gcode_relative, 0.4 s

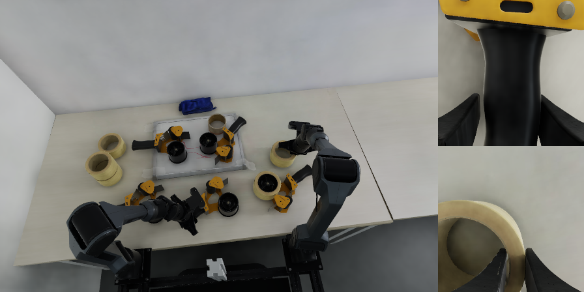R 366 -367 61, 19 -3 -98, -19 -98 0, 15. L 143 87 28, 11 -18 -98, -88 -47 -1, 46. Camera -114 -22 1001, 50 -3 -87, -9 -100 -2

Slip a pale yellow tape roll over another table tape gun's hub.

T1 G91 G1 X1.4 Y-0.1 Z31.4 A0.1 B-0.1 C-0.2 S0.0
T2 G91 G1 X0.8 Y-0.1 Z0.0 A0.0 B-0.1 C0.0 S2.0
